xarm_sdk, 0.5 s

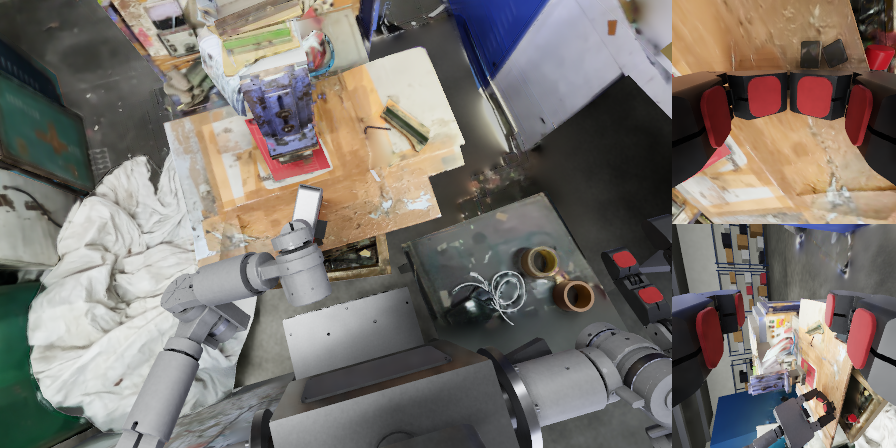R 183 -504 331, 95 1 -32, -32 -1 -95, 106. L 430 46 -10, 22 -6 -97, -85 48 -22, 0. Camera 235 27 1001, 17 -4 -98, -25 -97 0
right.set_servo_cartesian([182.9, -504.4, 331.4, -108.6, -0.3, -89.5])
right.set_gripper_position(850)
left.set_servo_cartesian([430.1, 45.8, -9.7, -167.2, 3.5, -118.9])
left.set_gripper_position(0)

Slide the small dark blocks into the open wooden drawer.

right.set_servo_cartesian([182.9, -504.4, 331.4, -108.6, -0.2, -89.5])
left.set_servo_cartesian([408.3, 7.7, -9.7, -167.1, 3.5, -134.3])
